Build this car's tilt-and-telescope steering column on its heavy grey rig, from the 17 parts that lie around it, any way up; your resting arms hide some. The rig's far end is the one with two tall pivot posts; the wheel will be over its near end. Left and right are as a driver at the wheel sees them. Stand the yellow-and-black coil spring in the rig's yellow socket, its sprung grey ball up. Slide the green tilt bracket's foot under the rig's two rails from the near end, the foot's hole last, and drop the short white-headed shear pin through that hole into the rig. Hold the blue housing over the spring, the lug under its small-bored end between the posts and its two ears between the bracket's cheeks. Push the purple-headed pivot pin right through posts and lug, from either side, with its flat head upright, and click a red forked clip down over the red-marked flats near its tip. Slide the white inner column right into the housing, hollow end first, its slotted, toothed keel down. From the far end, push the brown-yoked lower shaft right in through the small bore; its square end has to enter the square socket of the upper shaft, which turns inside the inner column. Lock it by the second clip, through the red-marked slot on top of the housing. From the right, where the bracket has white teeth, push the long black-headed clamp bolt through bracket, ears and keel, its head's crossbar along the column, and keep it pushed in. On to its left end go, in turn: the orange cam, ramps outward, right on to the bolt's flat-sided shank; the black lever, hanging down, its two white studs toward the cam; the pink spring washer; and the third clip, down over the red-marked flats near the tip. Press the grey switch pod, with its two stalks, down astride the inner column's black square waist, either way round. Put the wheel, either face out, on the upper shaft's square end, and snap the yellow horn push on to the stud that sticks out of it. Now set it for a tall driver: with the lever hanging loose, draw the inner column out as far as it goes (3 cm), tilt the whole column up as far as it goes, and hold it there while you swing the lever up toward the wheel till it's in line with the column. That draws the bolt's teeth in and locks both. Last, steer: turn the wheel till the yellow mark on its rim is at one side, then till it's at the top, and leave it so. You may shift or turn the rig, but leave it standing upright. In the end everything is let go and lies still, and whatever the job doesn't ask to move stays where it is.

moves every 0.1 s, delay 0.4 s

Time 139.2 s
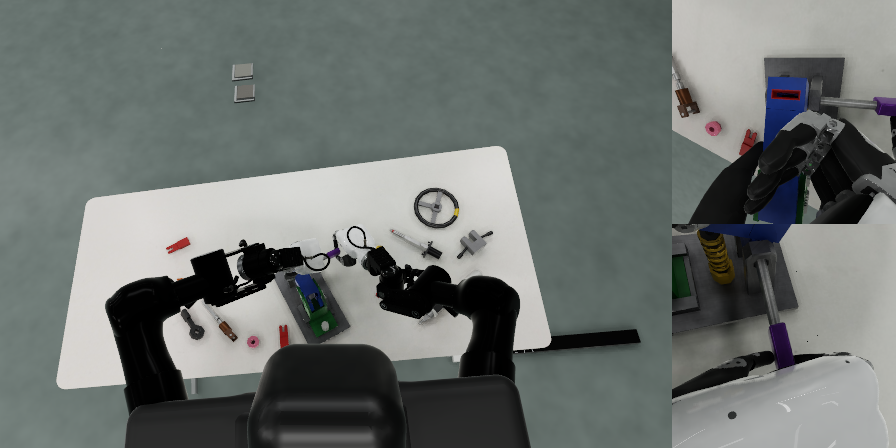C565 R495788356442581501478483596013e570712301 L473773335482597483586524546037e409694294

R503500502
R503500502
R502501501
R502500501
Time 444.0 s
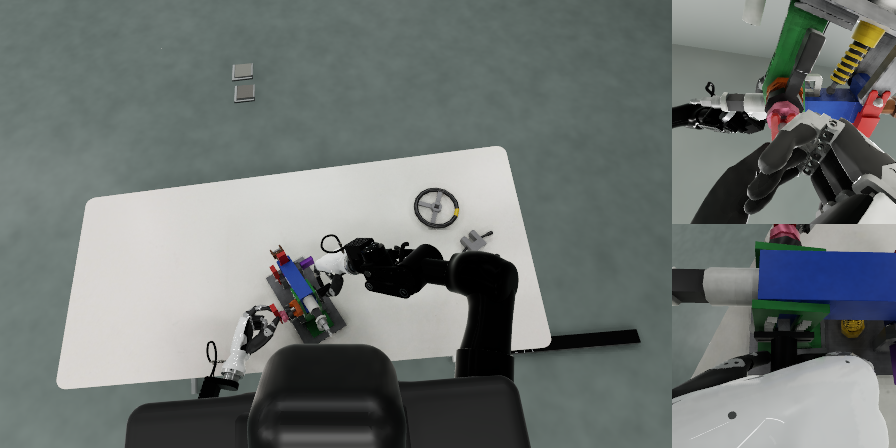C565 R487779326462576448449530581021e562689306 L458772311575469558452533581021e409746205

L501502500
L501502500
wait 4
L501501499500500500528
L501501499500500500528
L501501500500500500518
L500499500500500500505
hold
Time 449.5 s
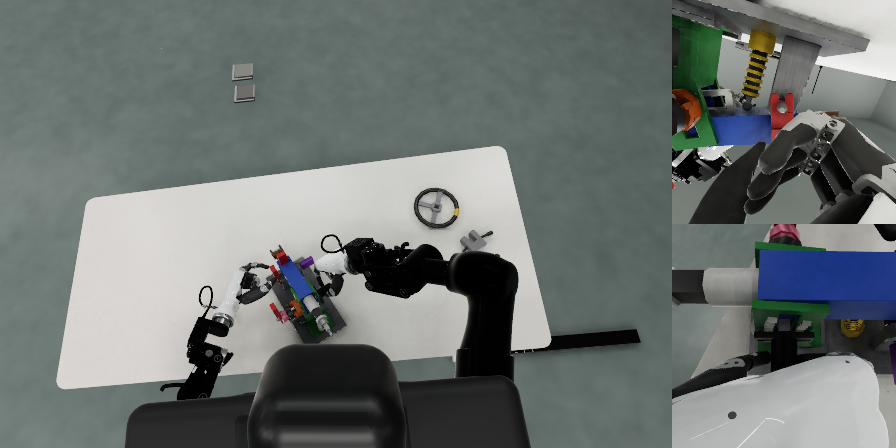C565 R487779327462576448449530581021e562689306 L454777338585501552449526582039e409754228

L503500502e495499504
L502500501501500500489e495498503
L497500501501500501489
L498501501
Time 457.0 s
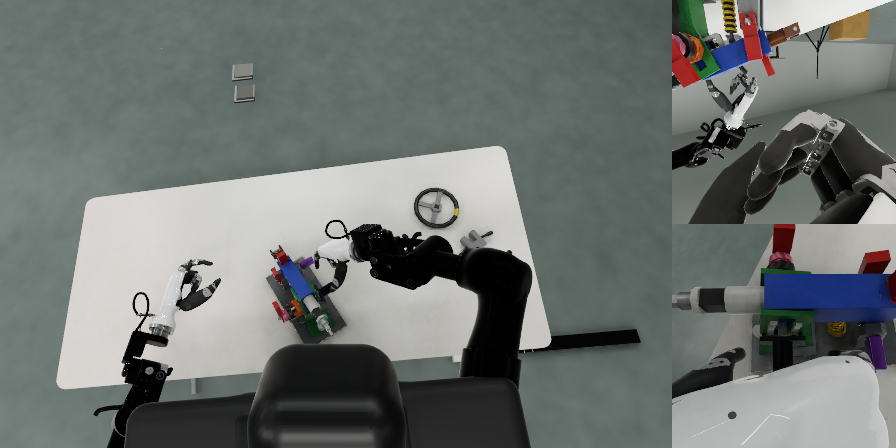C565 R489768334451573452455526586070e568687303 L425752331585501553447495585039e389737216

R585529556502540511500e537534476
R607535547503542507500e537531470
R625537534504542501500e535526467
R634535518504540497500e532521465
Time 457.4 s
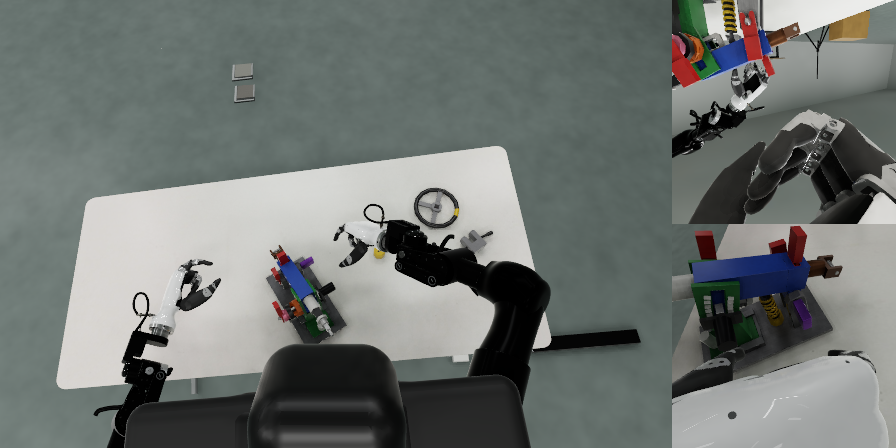C565 R504773356421559483493519598070e581699298 L425752331585501553447495585039e389737216

R633530502504536494500e528515465
R624524489504531492500e523510468
R605516482503525492500e518506473
R580510481502518493500e513503479
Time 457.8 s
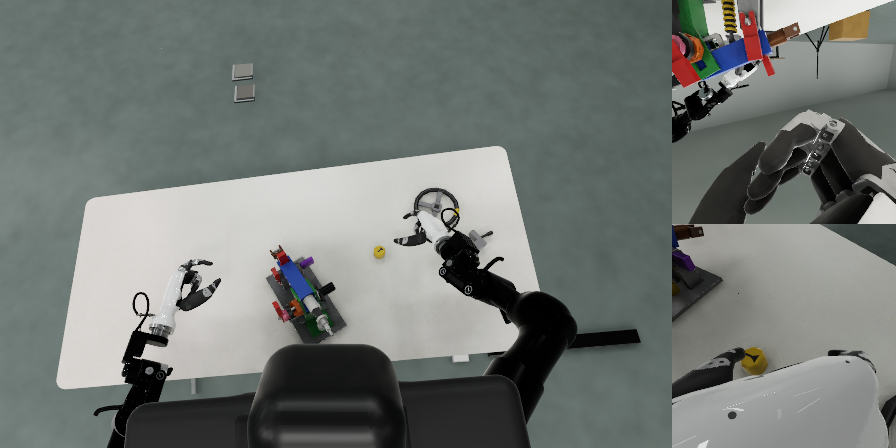C565 R552786371424554536550512586070e594709286 L425752331585501553447495585039e389737216

R547505487501510495500e508501488
R518502494500504498500e503500495
R503500499
hold
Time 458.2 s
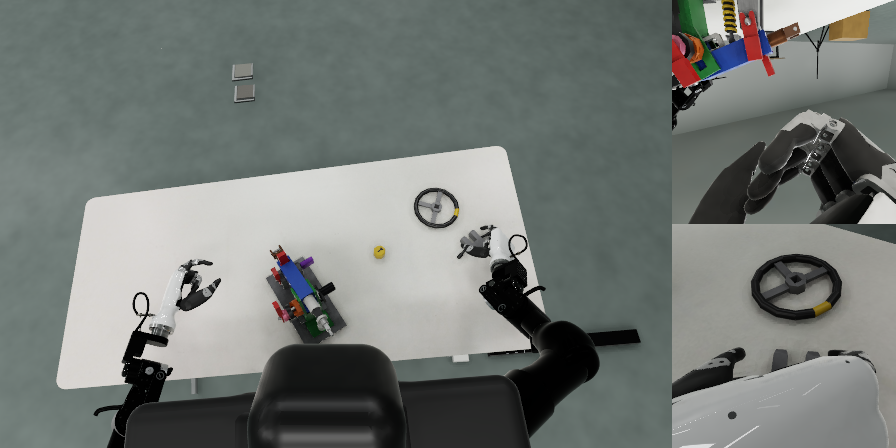C565 R596793366449558563579501562070e601713276 L425752331585501553447495585039e389737216

hold
hold
R495508493
R490515486
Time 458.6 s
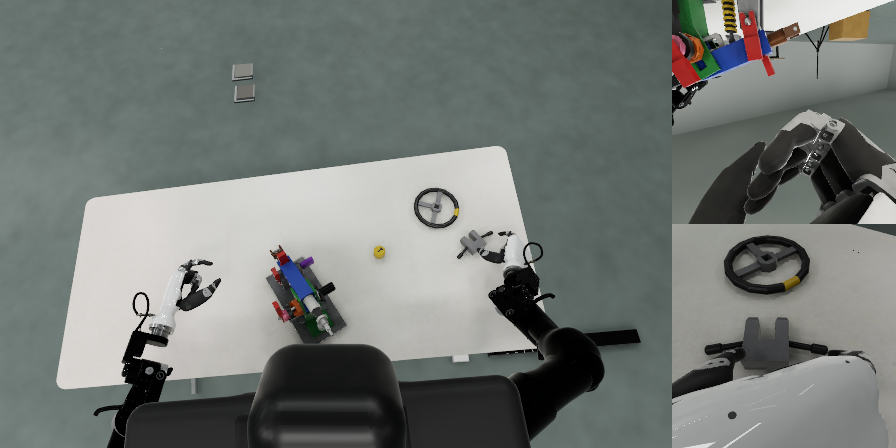C565 R600794364452559565581500559070e603714274 L425752331585501553447495585039e389737216

R486518493
R487516504
R489510508
R489507508
R494504505500499500479
R496502503500499500479
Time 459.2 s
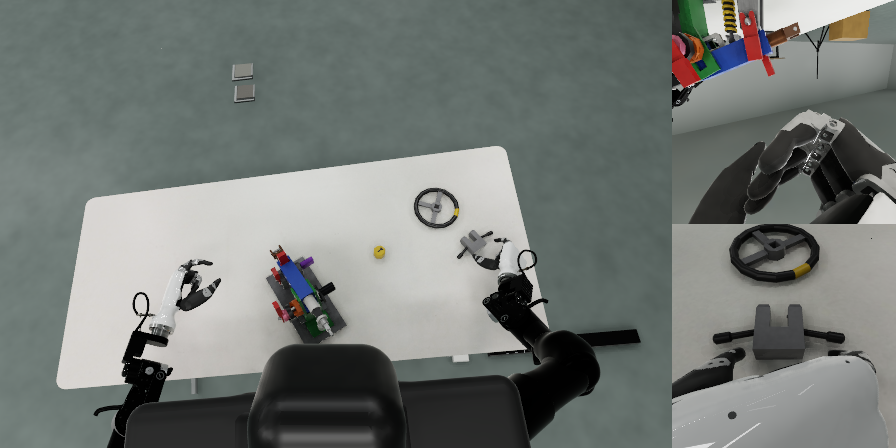C565 R598800362453559565581500558070e601717274 L425752331585501553447495585039e389737216

R498501502500499500460e499505496
R497500501500499500460e500505496
R499502499500501500460
R499501500500500500460
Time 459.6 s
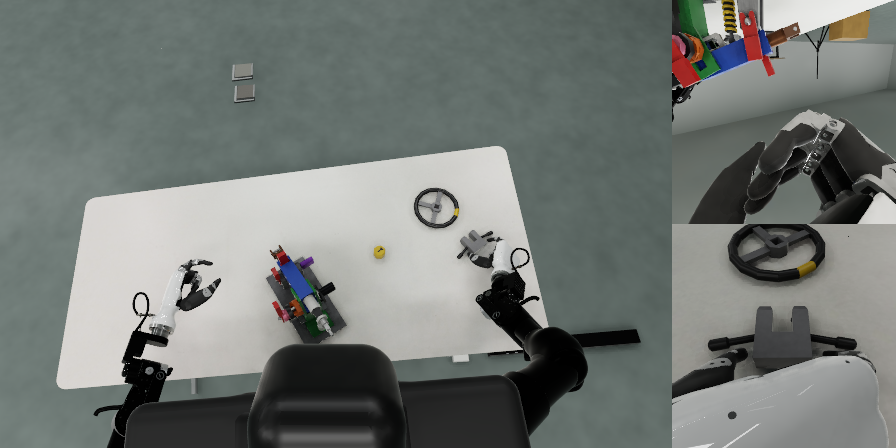C565 R596801364453559565581500558053e599720275 L425752331585501553447495585039e389737216

R499501500500500500460
hold
hold
R499487499
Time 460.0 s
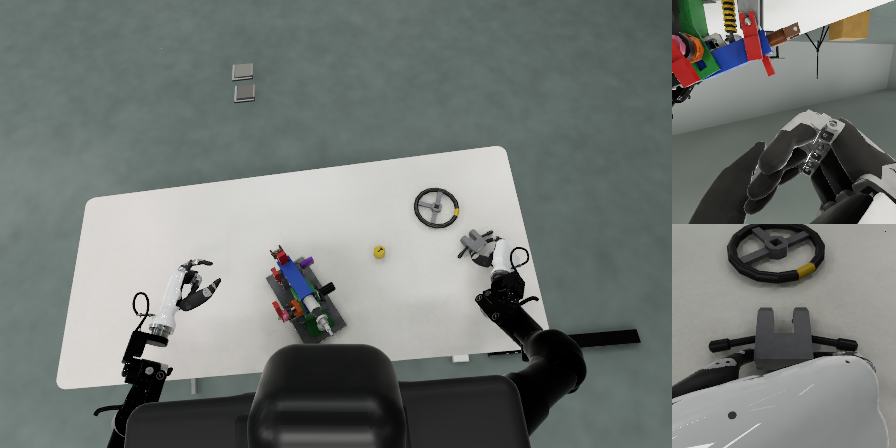C565 R595801364453559565581499559046e599720274 L425752331585501553447495585039e389737216

R499473499
R492460498
R483458494
R487474496
R498489501
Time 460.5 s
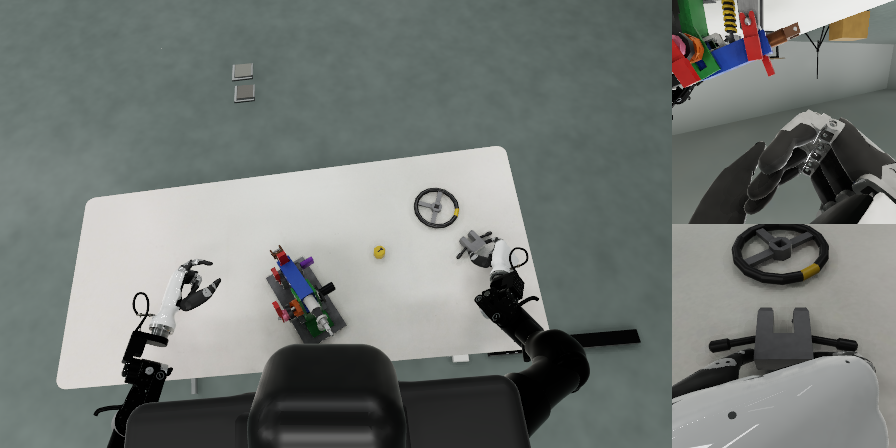C565 R594797363453560565581501559046e601717274 L425752331585501553447495585039e389737216

R502497501
R500498501e501503496
R501498501
hold
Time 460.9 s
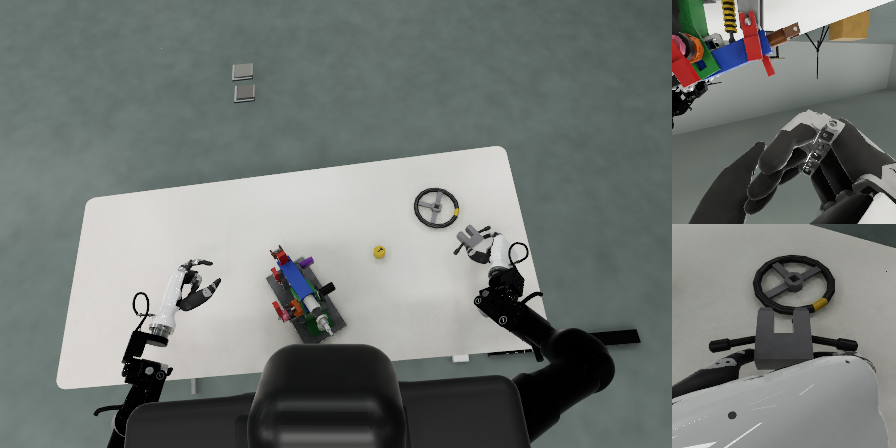C565 R590787361453560565581500559046e605710273 L425752331585501553447495585039e389737216

hold
R500499501
R500499501
hold
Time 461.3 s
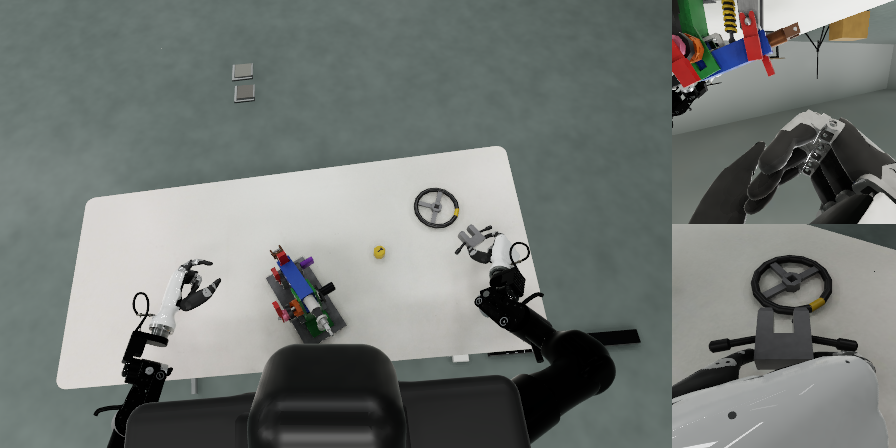C565 R590787362453560565581500559046e605710272 L425752331585501553447495585039e389737216

hold
hold
R496498502500498500490e500499501
R483492508502493499490e498498504
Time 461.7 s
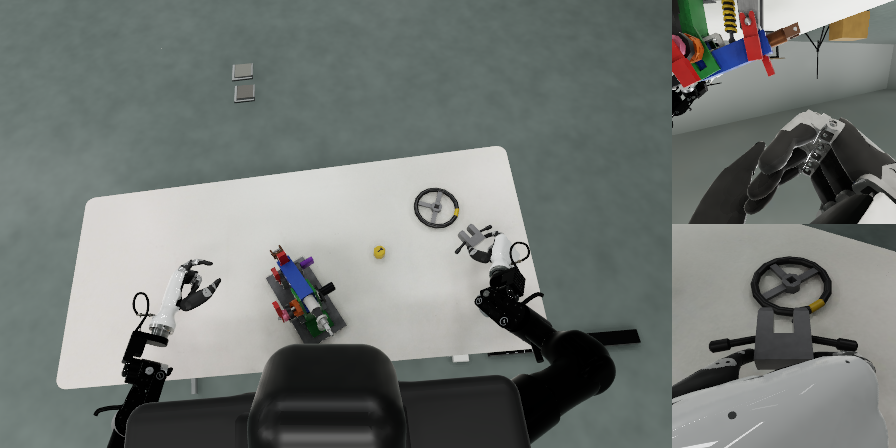C565 R590786362453559565581499559046e605710272 L425752331585501553447495585039e389737216

R466481517506487498490e496497509
R447472522509481497490e493496514
R431464524512476495490e490494518
R417456522514471494490e487492522
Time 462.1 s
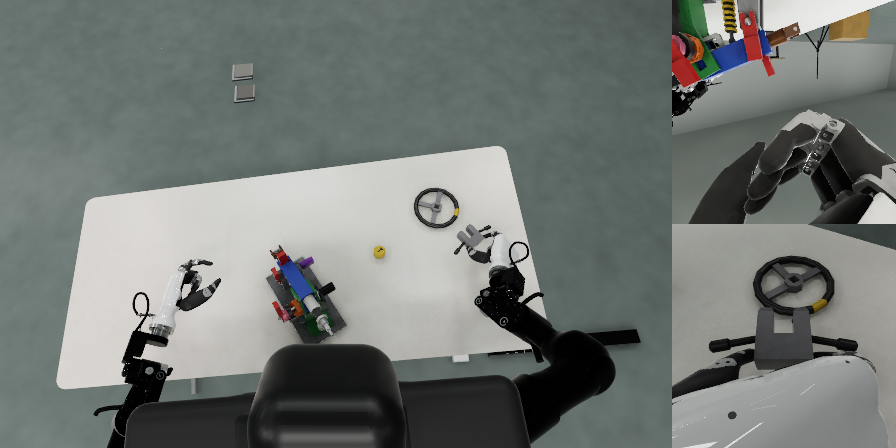C565 R587786363451559564578498562046e604710273 L425752331585501553447495585039e389737216

R405450515516466492490e485488524
R398445505519463490490e483485525
R393443491521461489490e480481526
R393445476522459487490e478477526
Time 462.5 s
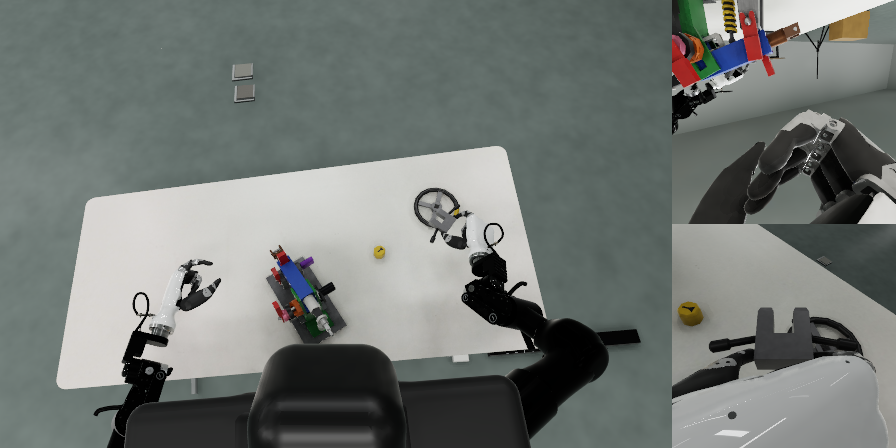C565 R561772372435555553552482583046e601707279 L425752331585501553447495585039e389737216

R398449461524457485490e477473524
R407457449525457483490e475469522
R420468440526458480490e474466519
R435478434526459479490e474464515
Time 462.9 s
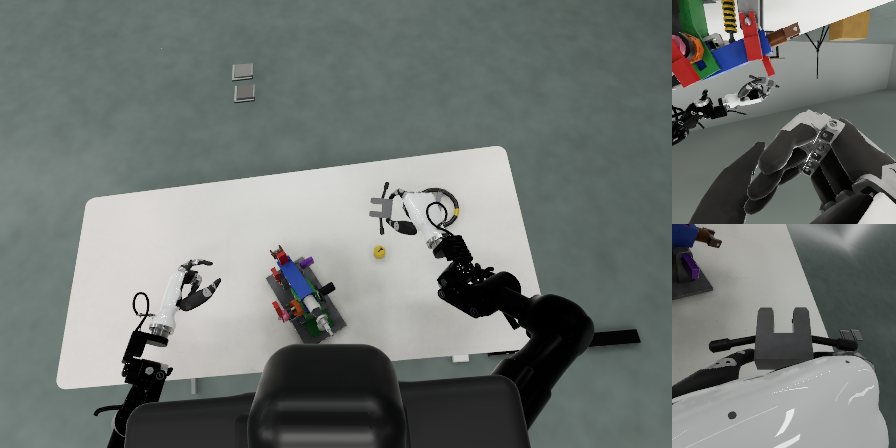C565 R517750369422556527495451587046e593700289 L425752331585501553447495585039e389737216

R452489434526461478490e474463510
R468499438526463477490e474463506
R482507446525466477490e475464503
R494511456524470478490e476465499
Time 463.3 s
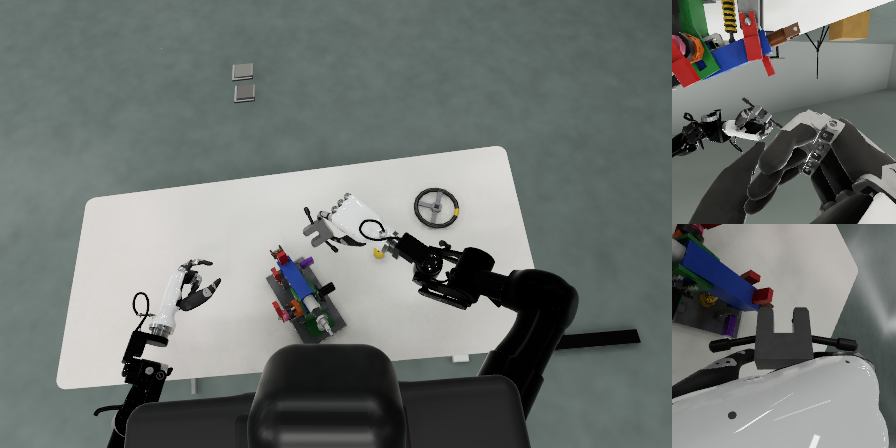C565 R483737345432573503435437542046e583687297 L425752331585501553447495585040e389737216

R503513466522474479490e478468496
R510513475520478480490e481471494
R513511484517482483490e484475493
R512508490514485486490e487480494
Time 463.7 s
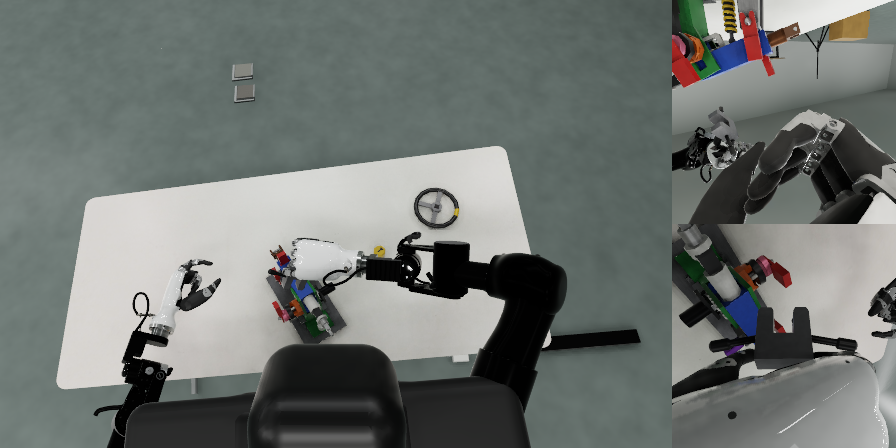C565 R475740322459591506410460482046e574673299 L425752331585501553447495585040e389737216

R510506495510490490490e490486495
R506503498506494494490e494492497
R503501500503498498490e498496498
hold
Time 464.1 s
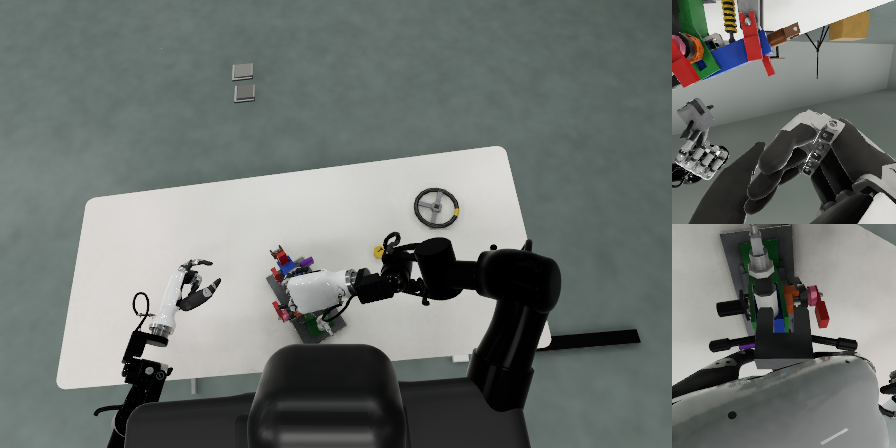C565 R479745315480596521413492451046e567663297 L425752331585501553447495585040e389737216

hold
hold
hold
R501502500
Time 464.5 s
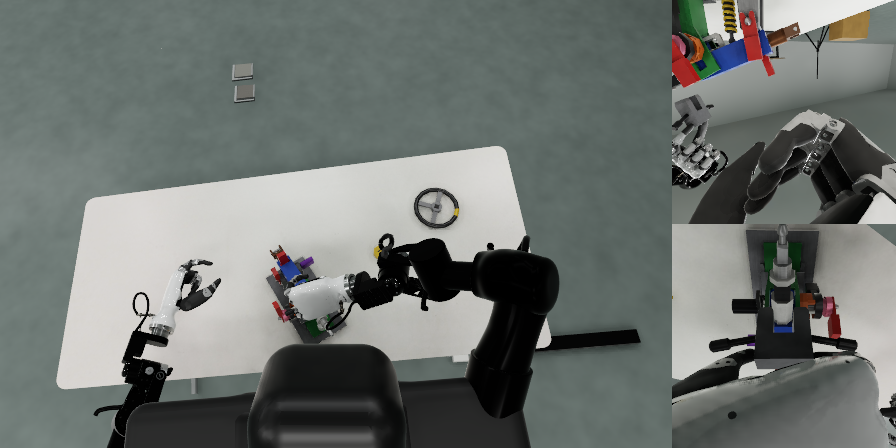C565 R481746314483595525416499446046e565661296 L425752331585501553447495585040e389737216

R501504499
R501505499
R501505498
R501507498
R501509497
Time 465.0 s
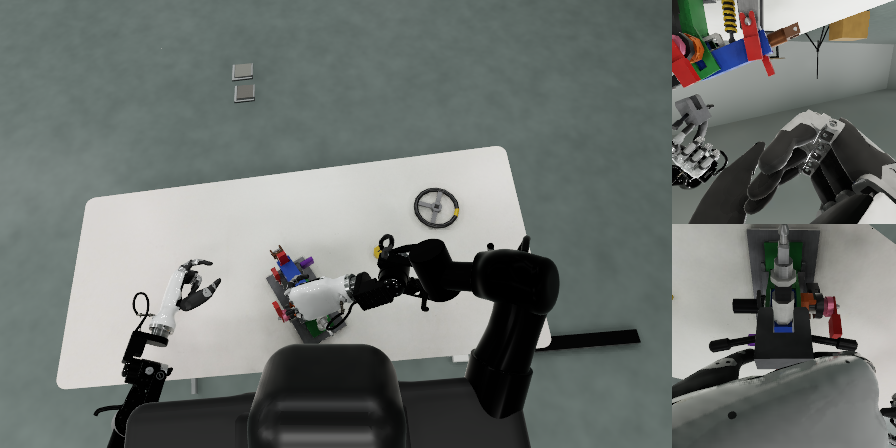C565 R481746314483595526416499446046e565661296 L425752331585501553447495585040e389737216

R502510496
R502510496
R502510497
R502509497
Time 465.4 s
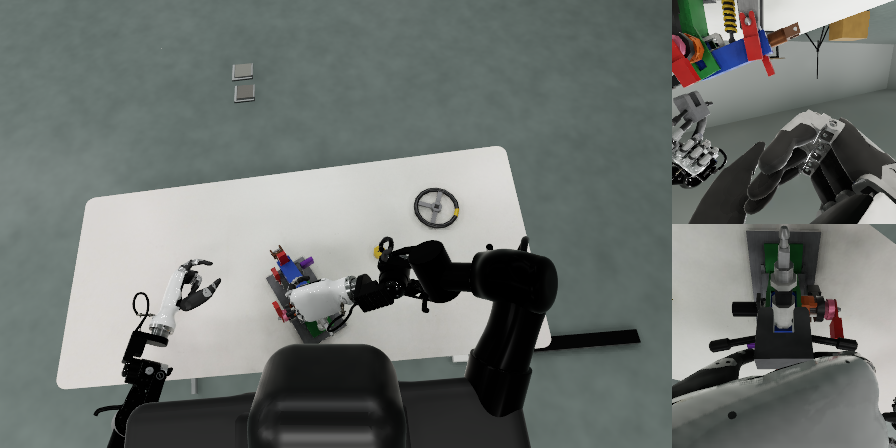C565 R481749314483595526416500446046e565662297 L425752331585501553447495585040e389737216

R501506498e493498500
R501504498e492496500
R500502499
R500502499
